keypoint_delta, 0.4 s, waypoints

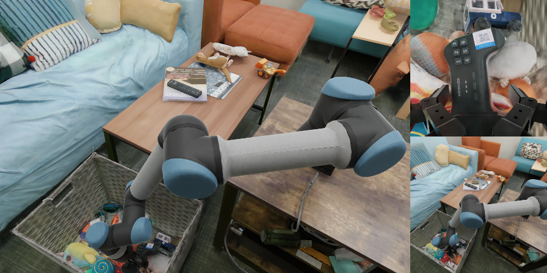R -192 1092 358, 32 95 3, 86 -28 -43, 85. Camera 725, 5 71 70, 100 -7 0

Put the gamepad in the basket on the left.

R490475500496501502504499498
